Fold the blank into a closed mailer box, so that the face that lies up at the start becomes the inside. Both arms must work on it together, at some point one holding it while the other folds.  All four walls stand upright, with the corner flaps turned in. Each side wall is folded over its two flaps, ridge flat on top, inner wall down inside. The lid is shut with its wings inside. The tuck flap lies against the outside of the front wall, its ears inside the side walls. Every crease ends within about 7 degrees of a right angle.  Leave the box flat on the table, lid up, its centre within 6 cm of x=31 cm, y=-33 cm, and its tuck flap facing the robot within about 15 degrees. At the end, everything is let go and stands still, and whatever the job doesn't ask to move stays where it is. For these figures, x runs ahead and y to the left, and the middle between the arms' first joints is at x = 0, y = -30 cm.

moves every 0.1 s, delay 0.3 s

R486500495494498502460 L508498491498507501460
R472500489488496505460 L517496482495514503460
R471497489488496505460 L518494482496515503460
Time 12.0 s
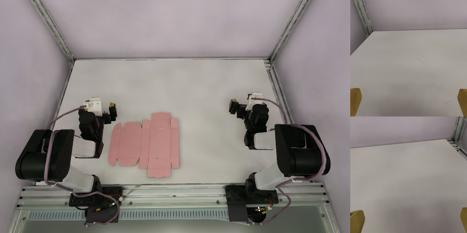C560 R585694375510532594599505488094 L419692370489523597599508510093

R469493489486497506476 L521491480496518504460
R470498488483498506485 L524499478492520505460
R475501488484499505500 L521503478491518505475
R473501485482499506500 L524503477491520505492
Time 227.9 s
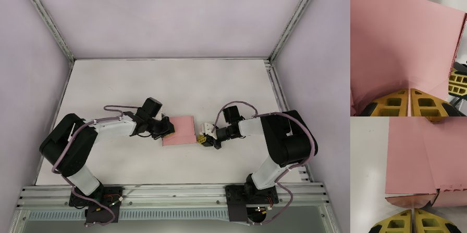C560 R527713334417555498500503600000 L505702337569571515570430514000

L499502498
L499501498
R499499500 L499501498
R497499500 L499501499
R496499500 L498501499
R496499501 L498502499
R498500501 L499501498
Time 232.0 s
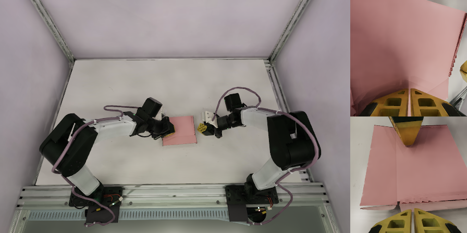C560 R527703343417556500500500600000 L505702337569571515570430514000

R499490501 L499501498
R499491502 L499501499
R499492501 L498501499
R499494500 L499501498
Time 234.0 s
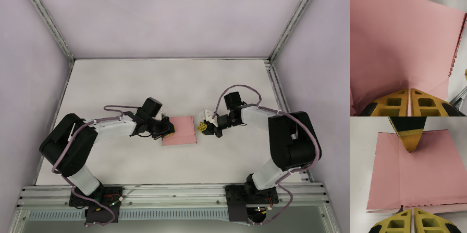C560 R526701343417555498499503600000 L505702337569571515570430514000

R494515505 L499502498
R497516505 L499502498
R498516504 L499501498
R499516502 L498501498
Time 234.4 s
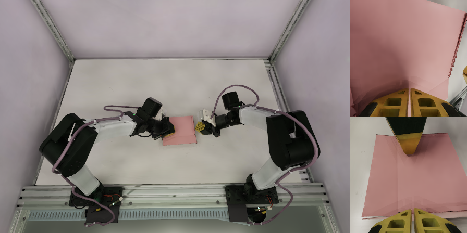C560 R524701343416555498499502600000 L505702337569571515570430514000

R499514502 L499501498
R500514501 L499501498
R501514500 L499501498
R502514500 L498502498
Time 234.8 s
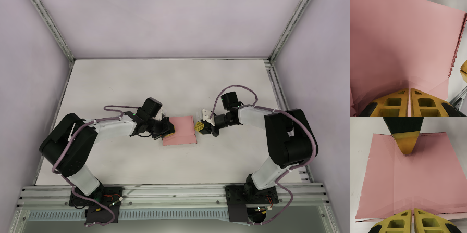C560 R523702344416554499499501600000 L505702337569571515570430514000

R502514500 L499501499
R503514500 L499501498
R502514499 L499501498
R502513499 L499501498
R502513499 L499501499
R502513499 L499501499
R502512499 L499501499
R501508500 L499501498
R501505500 L499502498
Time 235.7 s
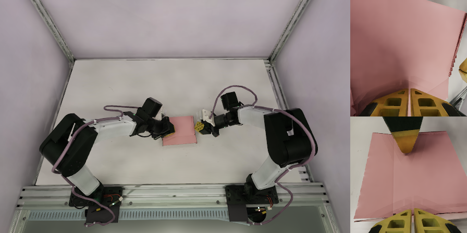C560 R523703344416555498499502600000 L505702337569571515570430514000

R502504499 L499501498
R502504498 L499501499
R502504498 L499502498
R502503498 L499501499
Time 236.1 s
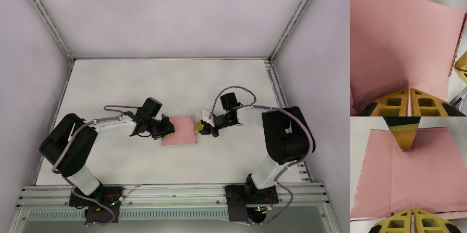C560 R523705345416555498499503600000 L505702337569571515570430514000

R501503499 L499501499
R501502499 L498501499
R501502499 L499502498
L499502498
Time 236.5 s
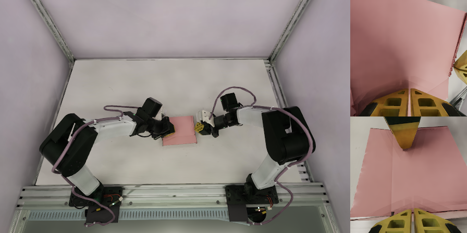C560 R524705344416555498499503600000 L505702337569571515570430514000

L499501498
L499501499
R501496499 L499501498
R500491499 L499501498
R500485500 L499501498
R500479500 L498501499
R499476498498507499500 L498501499
R497473498496515498500 L499501499
R496474497494521498500 L499501498
R494479496492524498500 L499502498
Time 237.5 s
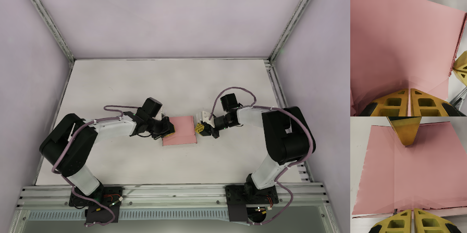C560 R524705343418557498501505600000 L505702337569571515570430514000

R492482501492526498500 L499501498
R492482504493527498500 L499501498
R492481506494528499500 L499502498
R493481507494529499500 L499502498
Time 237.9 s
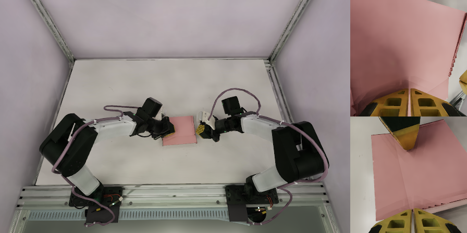C560 R525702338422562508521514597000 L505702337569571515570430514000

R493482507494530499500 L499501499
R493483508494530499500 L498502499
R493484508495530500500 L498501499
R493484508495531500500 L499501498
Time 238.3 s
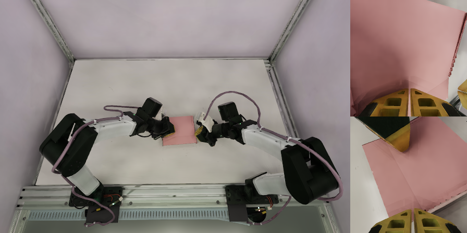C560 R524701335429568519544522587000 L505702337569571515570430514000

R493484508495531500500 L499502498
R493484508496532500500 L499502498
R494485509495532500500 L499502498
R494484508495532500500 L499502498
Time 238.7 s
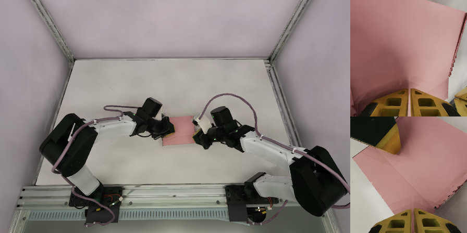C560 R522701332439574528565526571000 L505702337569571515570430514000

R493483510495532500500 L499501499
R491481511496532500500 L498501499
R491483511496531500500 L499501498
R492487509496530499500 L499501498
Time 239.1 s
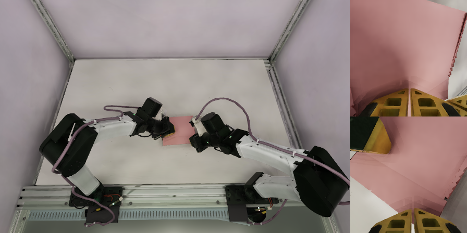C560 R520702329451580535582528551000 L505702337569571515570430514000

R494487509497526500500 L499502498
R494488509498524500500 L499501499
R494487509498523500500 L499501498
R492488508498522500500 L499501498
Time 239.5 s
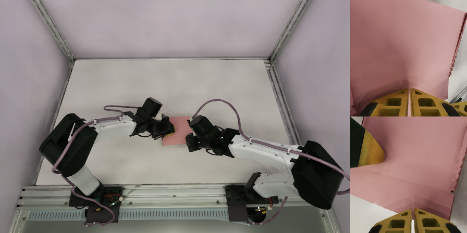C560 R517702328463585539592527528000 L505702337569571515570430514000

R493486508500517501500 L499502498
R496486508502512502500 L498501499
R497485508503508503500 L498502499
R495484508504505503500 L499501498
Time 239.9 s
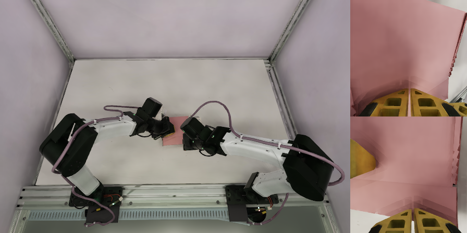C560 R516703327473588539596525510000 L505702337569571515570430514000

R494484508504504503500 L499502498
R494484508505503502500 L499502498
R495485507504502502500 L499502498
R496489505503501502500 L499501498
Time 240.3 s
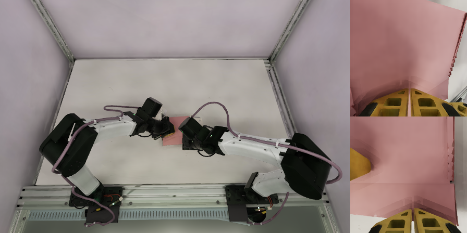C560 R517703327475588540597525505000 L505702337569571515570430514000

R499493502 L499501498
R500496501 L498502499
R499496500 L498501499
R499496500 L499501498
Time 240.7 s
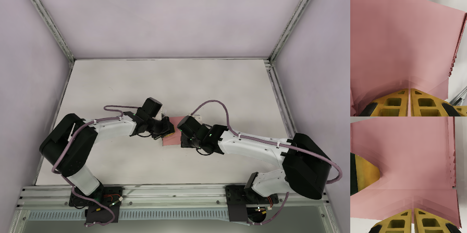C560 R515701329475587543596526504000 L505702337569571515570430514000

R499496500 L499502498
R499498500 L499501498
L499501499
L499502498
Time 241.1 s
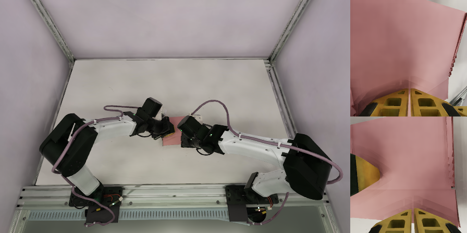C560 R515700329474586543596527504000 L505702337569571515570430514000

L499501498
R499503499 L499501498
R499506498 L498502499
R500508497 L499501499
R500509497 L499501498
R501512496 L499501498
R501515496501501500500 L499502498
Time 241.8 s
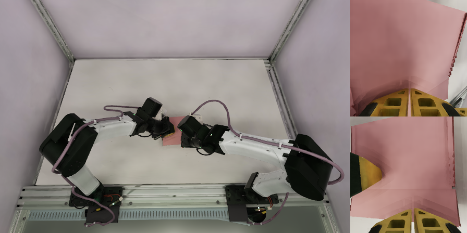C560 R515700329474586544596527504000 L505702337569571515570430514000

R502516496 L499502498
R502517497505502500500 L499501499
R502517498507503501500 L498501499
R502517500509504501500 L499501498
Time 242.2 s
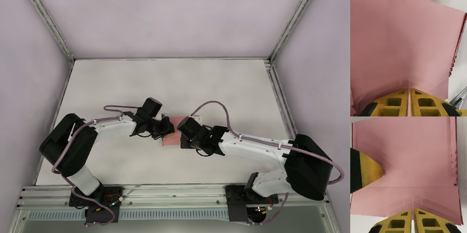C560 R515701328474586544596527505000 L505702337569571515570430514000

R501514503511505502500 L499501498
R500512506512505502500 L499501498
R501512506512505502500 L499502499
R501513507512505502500 L499501498
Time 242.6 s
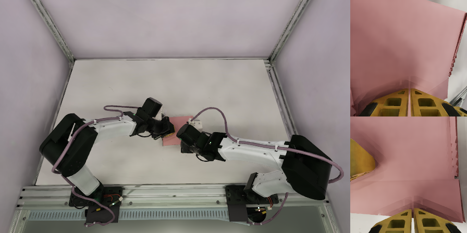C560 R515704326475583549596526506000 L505702337569571515570430514000

R502515507511505502500 L499501498
R502516507511505501500 L499501498
R503516508511505501500 L499501499
R503514508511505501500 L498501499
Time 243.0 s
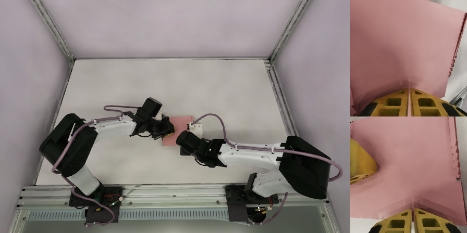C560 R514706327474577559596527506000 L505702337569571515570430514000

R503513509512505501500 L499501499
R503512509512505501500 L499501498
R503511509512505501500 L499501498
R504510510511505501500 L499502498
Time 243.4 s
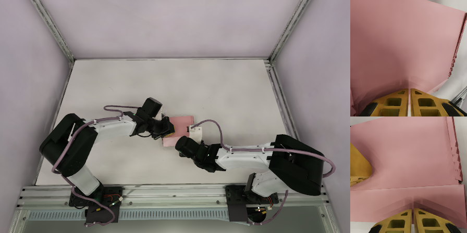C560 R514709329476571566596527506000 L505702337569571515570430514000

R504509511510504501500 L499502498
R505508510509504501500 L499501498
R505508510509503500500 L499501499
R506507510509503500500 L498501499
